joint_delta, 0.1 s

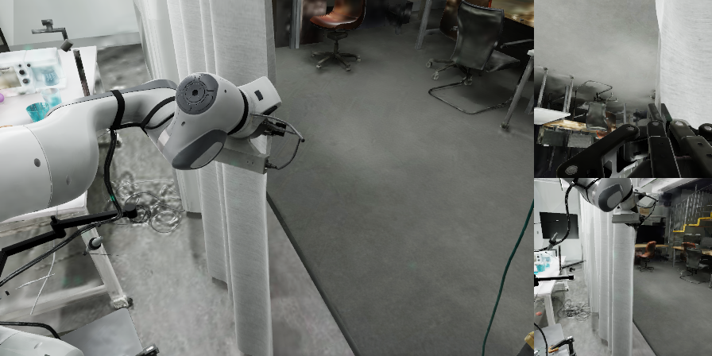R joints 45 -16 -31 -122 17 156 -34, 634 162 542, 66 40 -63, -54 84 -2, 4. Camera 201 -496 1027, 42 66 -62, 84 -54 0

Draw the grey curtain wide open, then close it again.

R512553521548504491545497
